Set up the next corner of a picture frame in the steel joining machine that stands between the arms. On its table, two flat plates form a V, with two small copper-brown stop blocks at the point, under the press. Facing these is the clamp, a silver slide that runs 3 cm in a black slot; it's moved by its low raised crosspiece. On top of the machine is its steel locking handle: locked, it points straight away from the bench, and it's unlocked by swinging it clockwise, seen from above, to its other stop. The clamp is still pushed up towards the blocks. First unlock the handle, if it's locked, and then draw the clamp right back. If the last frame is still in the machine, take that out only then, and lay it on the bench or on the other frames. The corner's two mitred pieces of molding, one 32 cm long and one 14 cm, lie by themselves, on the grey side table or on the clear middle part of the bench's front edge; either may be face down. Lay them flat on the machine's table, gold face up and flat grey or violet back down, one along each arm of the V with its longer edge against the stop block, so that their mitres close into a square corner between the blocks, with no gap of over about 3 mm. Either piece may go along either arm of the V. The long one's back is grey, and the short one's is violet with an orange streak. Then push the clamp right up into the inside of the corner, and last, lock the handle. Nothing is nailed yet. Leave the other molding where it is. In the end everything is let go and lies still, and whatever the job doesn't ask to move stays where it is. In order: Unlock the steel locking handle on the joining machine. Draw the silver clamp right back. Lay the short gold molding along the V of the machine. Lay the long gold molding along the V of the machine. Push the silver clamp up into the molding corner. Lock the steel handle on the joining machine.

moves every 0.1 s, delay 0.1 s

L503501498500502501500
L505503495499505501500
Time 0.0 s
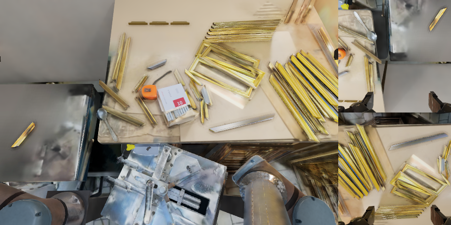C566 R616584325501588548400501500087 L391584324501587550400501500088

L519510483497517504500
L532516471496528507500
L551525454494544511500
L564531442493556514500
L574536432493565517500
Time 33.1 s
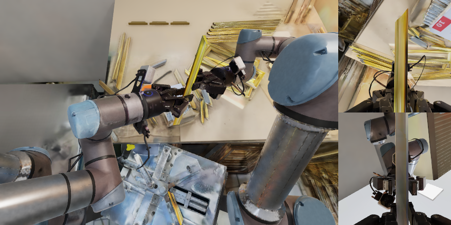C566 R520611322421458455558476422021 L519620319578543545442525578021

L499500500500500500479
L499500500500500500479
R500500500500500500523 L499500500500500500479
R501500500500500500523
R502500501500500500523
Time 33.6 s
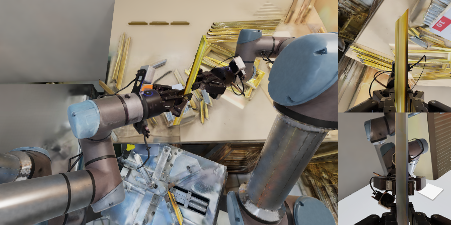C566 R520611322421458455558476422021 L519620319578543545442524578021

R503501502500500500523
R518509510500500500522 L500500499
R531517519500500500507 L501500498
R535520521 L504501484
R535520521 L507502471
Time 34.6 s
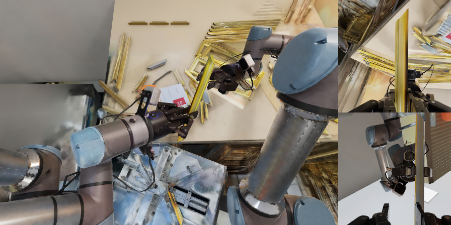C566 R532617328423462448561481423043 L523622301578543545441525577021

R535527500563461479490 L532549402492505511490
R538529502572461470464 L532568414486512528490
R541531505577463465480 L532583425481518542490
R542530509580470459495 L532598439478522555490
R542529512583477457500 L530609451476525564490
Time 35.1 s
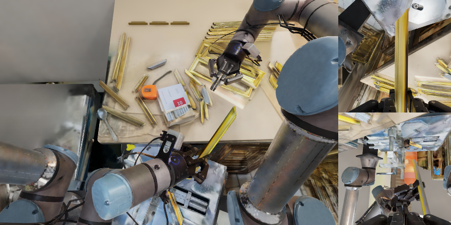C566 R543627326454533418588507453002 L535642271569566531444520580021

R541527513584487457500 L526614465478524567490
R540524514585494458500 L523616474480523568490
R535518513576501466500 L514608483484518557490
R530514512567505473500 L506600489488514545490
R521508508549505482500 L499577493492508530490
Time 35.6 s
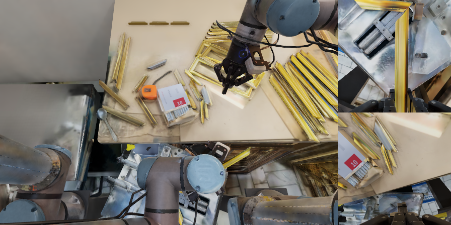C566 R555635329491595472594499467000 L542676262515599504457503590021

R514504505533505489500 L496557496495505518490
R508502503519503494500 L496535498498502510490
R504501501510502497500 L497520499499501505490
R502501501505501499500 L499511499
L499505500
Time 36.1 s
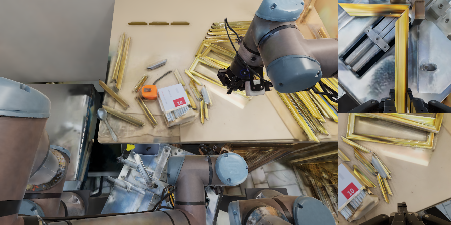C566 R558636330500600499593500463000 L541690261500600500460500592021

L500503500
hold
hold
hold
hold
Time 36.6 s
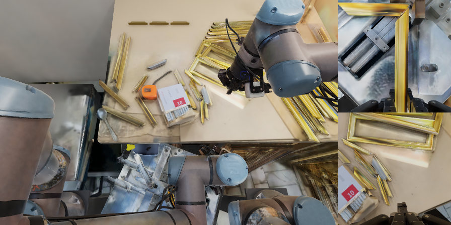C566 R558637330500600501593501463000 L541690261499600500460500592021

hold
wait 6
L499501500
L498502500
L495506500
L492509500
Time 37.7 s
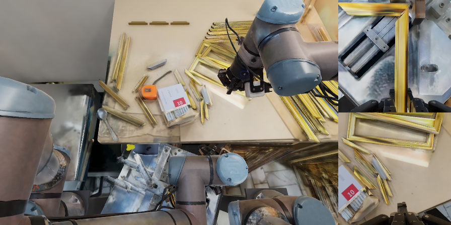C566 R558636330499600500593501463000 L541691261499600500460500592021

L489512500
L488514500
L488513500
L489510500
L491507500
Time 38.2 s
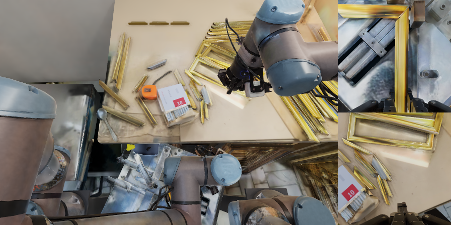C566 R558636330500600500593501463000 L538694261500600500460500592021

L491505500
L493503500
L495502500
L497501500
hold
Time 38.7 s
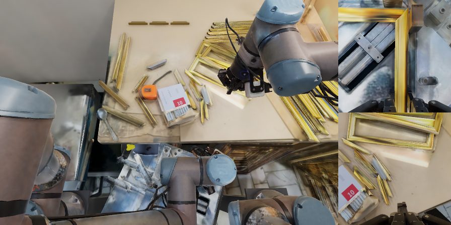C566 R558636330500600500593501463000 L536695261499600500460500592021

hold
hold
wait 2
L500499500500499500514
L500499500500499500506
L501498500500499500506
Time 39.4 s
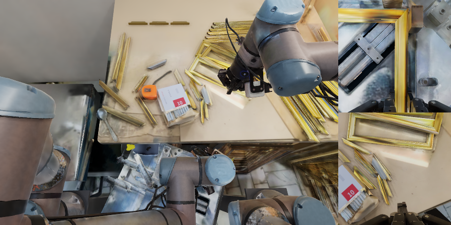C566 R558636330500600500593500463000 L535695261500600500460500592021

L501498500500500500506
L501493500500500500505
L502489500
L504476501
L506464502
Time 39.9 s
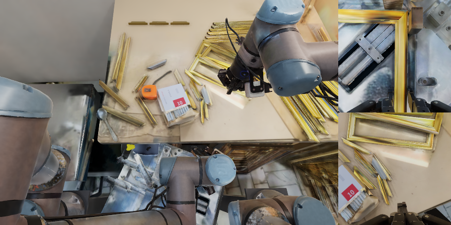C566 R558636330500600500593500463000 L535693261499600500459500591027

L506460503
L506460503
L504468504
L501476505
R499501498 L491472512500499500507
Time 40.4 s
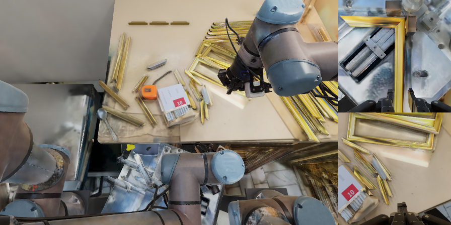C566 R558636330500600500593500463000 L537684262500600500459500591027

R499501497 L481466519500499500507
R496508482 L463450525500484500507
R493515468 L448437529500469500507
R488526444 L435428528500450500500
R484535424 L427422527500435500500
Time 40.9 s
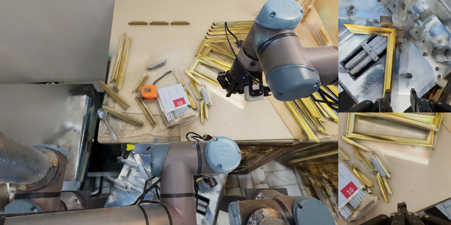C566 R557639325500600500593500463000 L528669269500600500445500584034

R480542409 L421421522500425500500
R479547400 L418421519500420500500
R478550395 L414427511500418500500
R478551392 L410432504500418500500
R478552391 L412445495500423500500
